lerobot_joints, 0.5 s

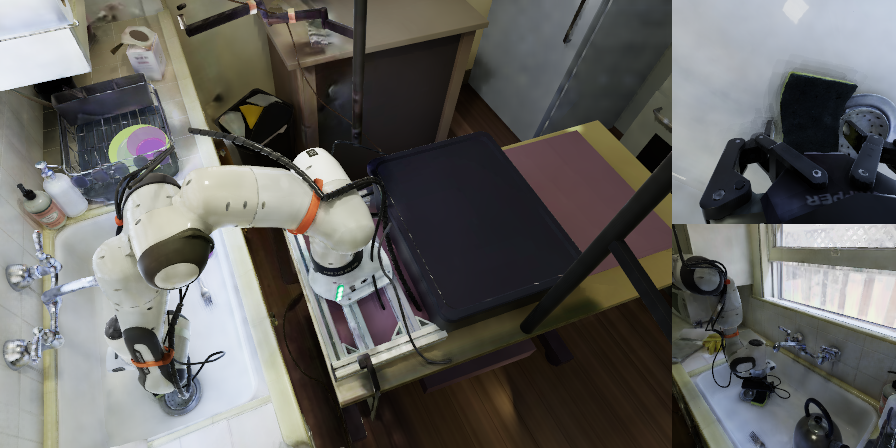R joints 6 59 0 -115 21 177 -56, 517 30 -173, 2 3 -100, -66 75 1, 81. Camera 169 523 1079, -19 -54 -82, -95 33 0
{"j1.pos": 6.3, "j2.pos": 59.1, "j3.pos": -0.3, "j4.pos": -115.3, "j5.pos": 20.9, "j6.pos": 177.2, "j7.pos": -56.4, "grip.pos": 100}

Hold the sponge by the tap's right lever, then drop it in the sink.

{"j1.pos": 6.1, "j2.pos": 59.2, "j3.pos": -0.3, "j4.pos": -115.3, "j5.pos": 20.9, "j6.pos": 177.4, "j7.pos": -56.5, "grip.pos": 51}
